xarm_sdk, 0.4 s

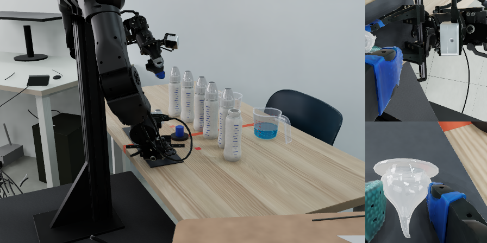R 166 -67 17, 40 85 -34, 91 -42 1, 22. L 216 5 230, 5 -80 -60, -35 -58 74, 54. Camera -270 -1127 508, 42 84 -34, 90 -45 0
right.set_servo_cartesian([166.0, -67.2, 16.8, 179.1, -69.9, 66.0])
right.set_gripper_position(198)
left.set_servo_cartesian([216.3, 5.2, 230.4, 129.2, -17.8, -10.6])
left.set_gripper_position(495)

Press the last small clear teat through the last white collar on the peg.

right.set_servo_cartesian([165.4, -68.4, 36.9, 182.6, -67.4, 61.6])
right.set_gripper_position(158)
left.set_servo_cartesian([216.2, 5.0, 230.3, 129.2, -17.8, -10.5])
left.set_gripper_position(496)
